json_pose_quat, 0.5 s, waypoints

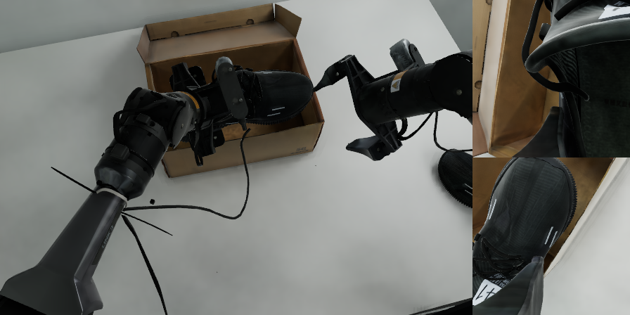R 334 -162 260, 38 34 -86, -80 -34 -49, 99. L 423 32 212, 51 -31 -80, -86 -12 -50, 77. Camera 40 67 810, 42 -10 -90, -22 -98 0
{"right": {"position": [0.334, -0.162, 0.260], "rotation": [0.256, -0.816, 0.513, -0.075], "gripper": 0.099}, "left": {"position": [0.423, 0.032, 0.212], "rotation": [0.069, -0.682, 0.659, -0.310], "gripper": 0.077}}

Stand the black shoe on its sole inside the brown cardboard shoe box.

{"right": {"position": [0.328, -0.166, 0.257], "rotation": [0.255, -0.820, 0.508, -0.063], "gripper": 0.100}, "left": {"position": [0.512, 0.035, 0.141], "rotation": [0.010, -0.673, 0.688, -0.271], "gripper": 0.036}}
